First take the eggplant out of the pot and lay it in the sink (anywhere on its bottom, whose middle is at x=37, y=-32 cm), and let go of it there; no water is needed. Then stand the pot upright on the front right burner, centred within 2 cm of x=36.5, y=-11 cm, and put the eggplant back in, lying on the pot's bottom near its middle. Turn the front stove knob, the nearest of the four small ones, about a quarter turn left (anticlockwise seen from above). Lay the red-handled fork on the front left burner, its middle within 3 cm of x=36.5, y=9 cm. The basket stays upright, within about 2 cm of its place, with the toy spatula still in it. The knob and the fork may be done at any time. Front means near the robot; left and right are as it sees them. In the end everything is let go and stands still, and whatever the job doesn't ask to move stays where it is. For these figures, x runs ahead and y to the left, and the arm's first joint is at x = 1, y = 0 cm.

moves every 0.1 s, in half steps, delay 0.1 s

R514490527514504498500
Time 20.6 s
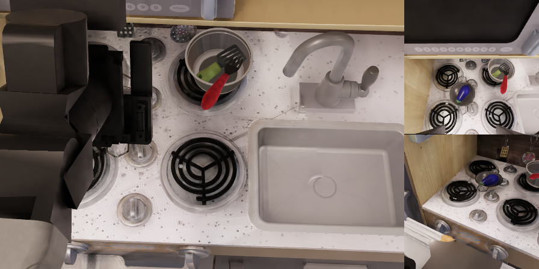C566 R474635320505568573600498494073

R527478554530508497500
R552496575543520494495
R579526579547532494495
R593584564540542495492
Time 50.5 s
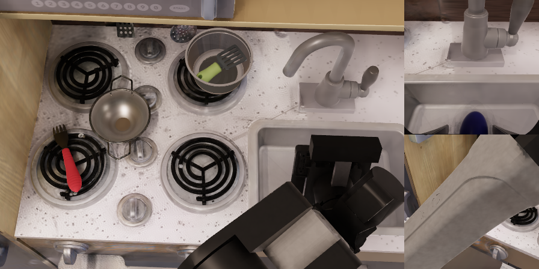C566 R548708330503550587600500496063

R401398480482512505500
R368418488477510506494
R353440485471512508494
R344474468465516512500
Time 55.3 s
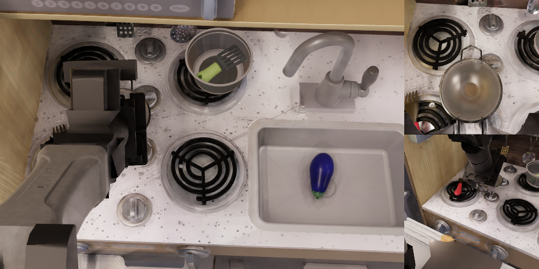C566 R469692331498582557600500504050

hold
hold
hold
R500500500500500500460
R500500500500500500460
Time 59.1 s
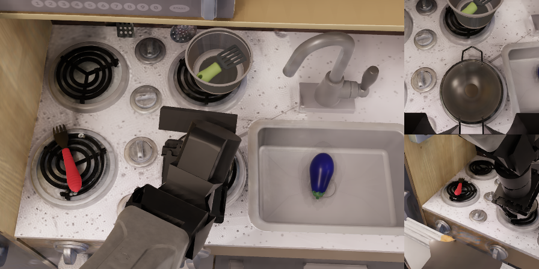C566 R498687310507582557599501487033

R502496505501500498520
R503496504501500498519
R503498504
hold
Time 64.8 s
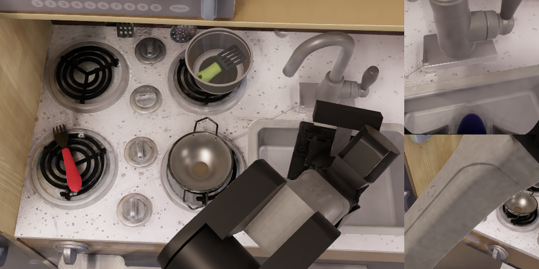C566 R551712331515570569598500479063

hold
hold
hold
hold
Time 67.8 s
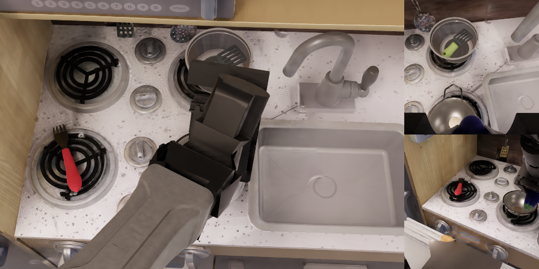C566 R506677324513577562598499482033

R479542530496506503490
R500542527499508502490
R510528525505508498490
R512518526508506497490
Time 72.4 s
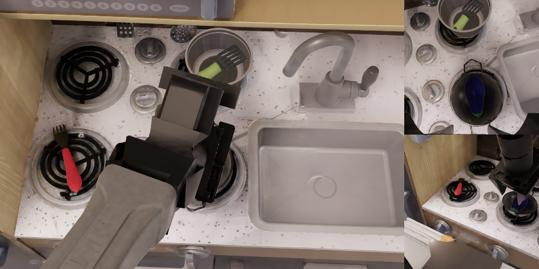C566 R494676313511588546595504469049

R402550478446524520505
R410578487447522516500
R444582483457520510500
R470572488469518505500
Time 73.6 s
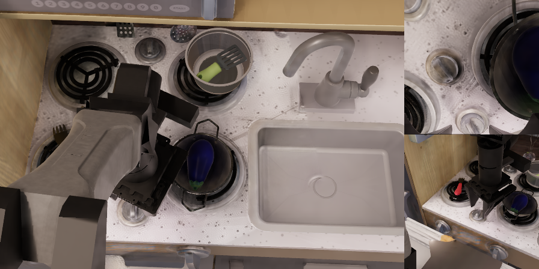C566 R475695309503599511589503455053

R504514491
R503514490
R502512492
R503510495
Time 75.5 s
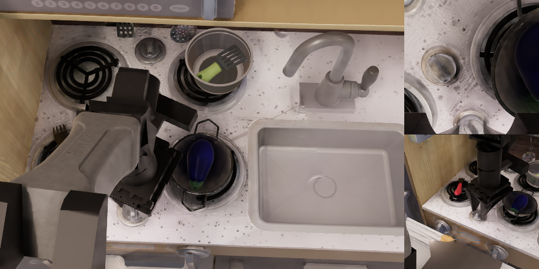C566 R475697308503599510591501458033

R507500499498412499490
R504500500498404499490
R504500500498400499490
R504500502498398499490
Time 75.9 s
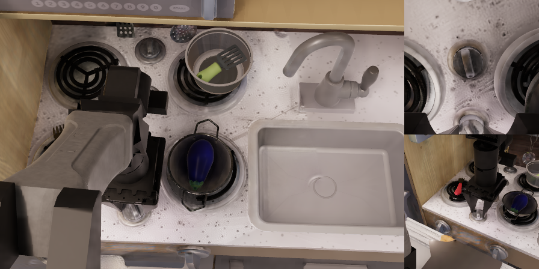C566 R475697308499599510600501497033

R505500503498398499490
R505500503498398499490
R504500502500398500490
R503500504500400500490
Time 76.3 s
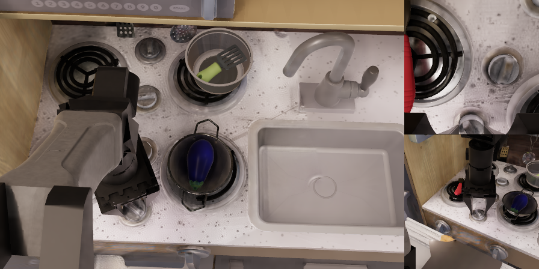C566 R474697308495600508590501543033

R501500503502402501490
R499500502502412501490
R497500501503424504490
R497500501504444504490
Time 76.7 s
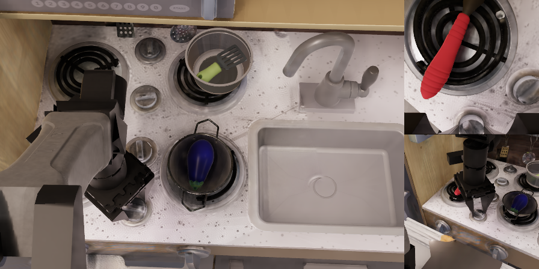C566 R474697308494600504563501577033

R496500498504460506490
R498500499504474506490
R496500498504484506490
R496500498502490505490
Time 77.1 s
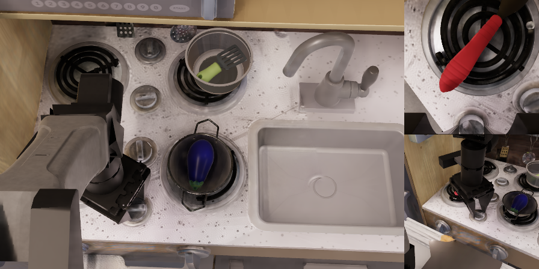C566 R474697308493600503549501587033

R496500500502492505490
R498500499502494505490
R498500499502494505528
R496500500504496506528
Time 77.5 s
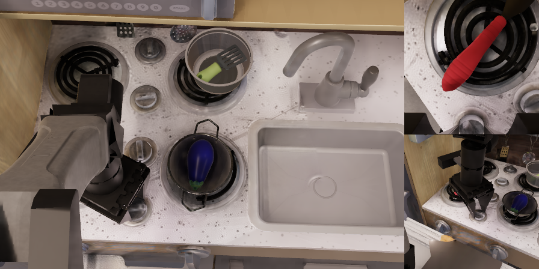C566 R474697308493600502546501589033

R496500500504498506527
R495496502503500504507
R494482504506506505500
R493470501507510504500
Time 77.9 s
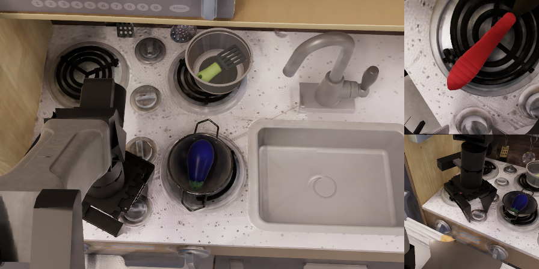C566 R474698307491600501545503589061

R494438490510526507500
R495412475509540509500
R500398464505552512508
R502398456500558513508
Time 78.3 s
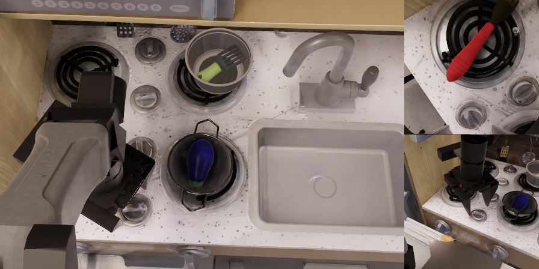C566 R474690308489599510553497585062

R502414461496552513509
R502422470496546512500
R498438477497534510500
R498450481497524505500
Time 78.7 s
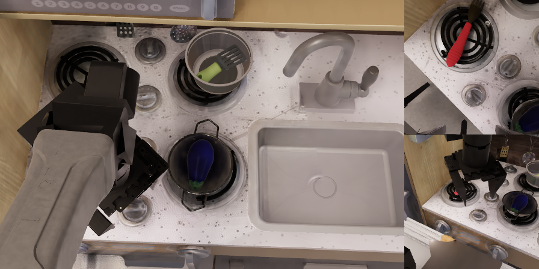C566 R476679304487598515570499571071

R495464487498516504500
R495472491498512504500
R496476494499510502500
R497476496499508502500
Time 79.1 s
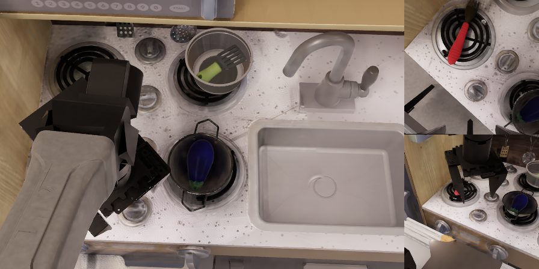C566 R476676303486598515574500567071

R497476496499508502500
R496476498502508501500
R498480499502506501500
R499488497
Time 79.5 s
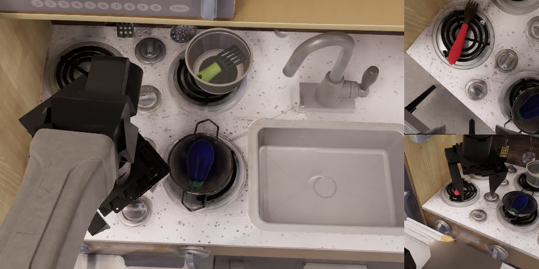C566 R476674302486598515575501566071

R499494497
hold
hold
hold
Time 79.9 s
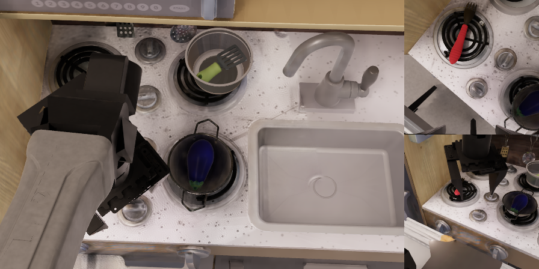C566 R475673302486598515576501565071

hold
hold
hold
hold
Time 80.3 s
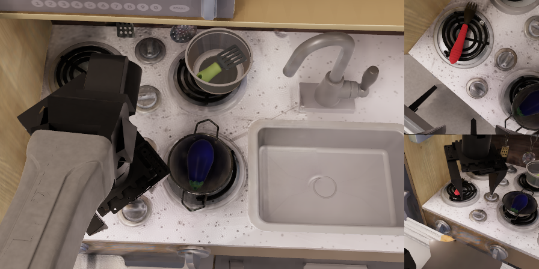C566 R475673302486598515576501565071

hold
hold
hold
hold
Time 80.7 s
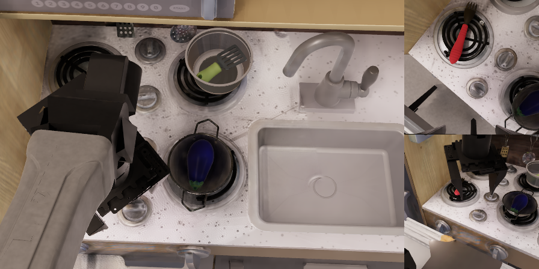C566 R475673302486598515576501565071

hold
hold
hold
hold
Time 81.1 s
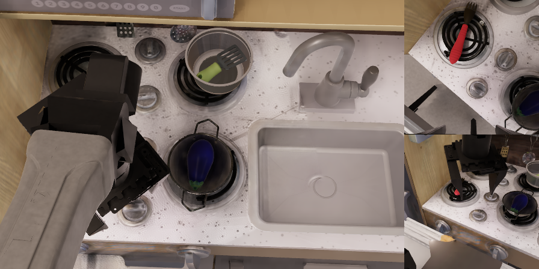C566 R475673302486598515576501565071

done
